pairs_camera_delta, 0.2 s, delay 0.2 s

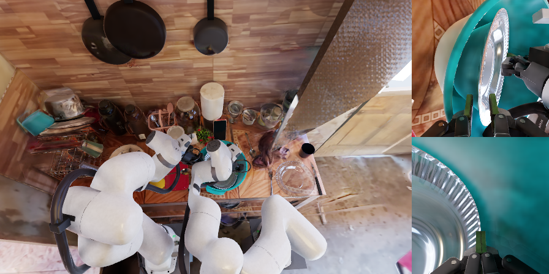R 174 200 1206, 41 48 78, 91 -14 -39, 0. L -18 143 1126, 63 42 65, 77 -28 -57, 25. Camera 1210, -2 -49 -87

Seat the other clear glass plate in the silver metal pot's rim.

R: position x=+0 y=+0 z=+0 rotation rx=+0.0 ry=-0.1 rz=+0.1 | L: position x=+8 y=+4 z=+9 rotation rx=+0.6 ry=-0.7 rz=+0.5 grip=+1
